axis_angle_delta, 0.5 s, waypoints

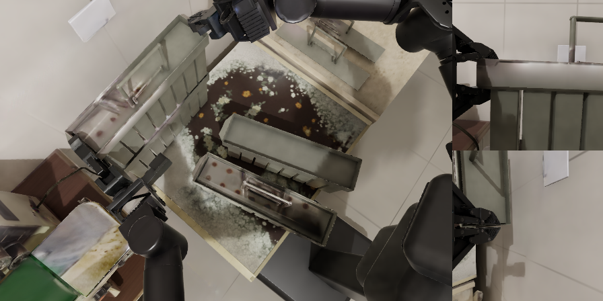R 744 -181 398, 73 -4 -68, -6 -100 0, 4. L 753 250 372, 99 -11 -1, -1 -2 -100, 42. Camera 341 192 1065, 16 -21 -96, -79 -62 0

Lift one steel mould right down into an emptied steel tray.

right position: -0.1 0.2 -1.2; rotation: -0.69 -0.26 0.67 0.8; gripper: 0.0
left position: 0.0 0.0 -1.0; rotation: -0.06 -1.00 0.07 0.9; gripper: 0.0
